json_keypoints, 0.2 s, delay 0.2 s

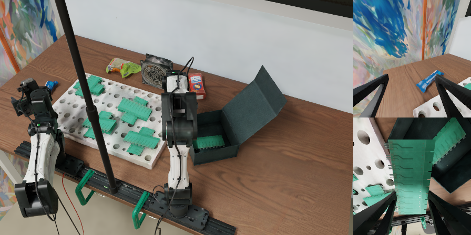R 273 -128 118, 2 -4 -100, -26 -97 3, 59. L 121 445 207, 36 93 -6, 93 -36 -6, 91. Camera -445 -429 1050, 61 26 -75, 40 -92 1
{"right": {"points": [270.1, -123.5, 237.7, 282.9, -89.7, 116.6, 262.7, -166.2, 119.0]}, "left": {"points": [78.2, 332.9, 214.8, 172.6, 424.7, 203.8, 69.8, 464.7, 210.7]}}

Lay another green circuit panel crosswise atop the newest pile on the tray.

{"right": {"points": [237.0, -70.6, 240.4, 245.1, -41.5, 119.4, 234.6, -108.9, 121.7]}, "left": {"points": [78.1, 332.9, 214.7, 172.7, 424.6, 203.8, 69.7, 464.8, 210.6]}}
